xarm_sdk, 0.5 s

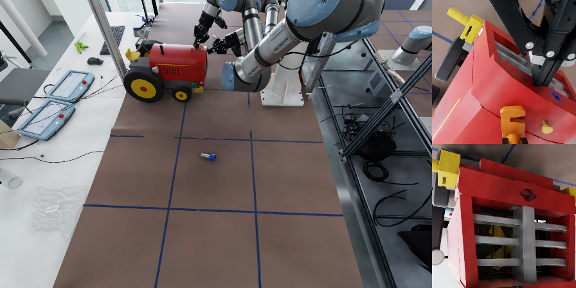R 453 -36 259, 89 37 -27, -39 92 -3, 5. L 526 -25 304, 44 28 -86, -51 86 2, 15. Camera 375 1114 1009, 2 -56 -83, -100 -3 0
right.set_servo_cartesian([452.5, -35.9, 259.1, -174.1, 74.2, -151.3])
right.set_gripper_position(44)
left.set_servo_cartesian([526.0, -24.9, 303.5, 178.6, 31.0, -150.3])
left.set_gripper_position(148)

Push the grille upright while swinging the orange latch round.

right.set_servo_cartesian([452.5, -35.9, 259.0, -174.0, 74.3, -151.3])
right.set_gripper_position(39)
left.set_servo_cartesian([520.8, -13.2, 301.5, 178.5, 30.8, -171.0])
left.set_gripper_position(3)
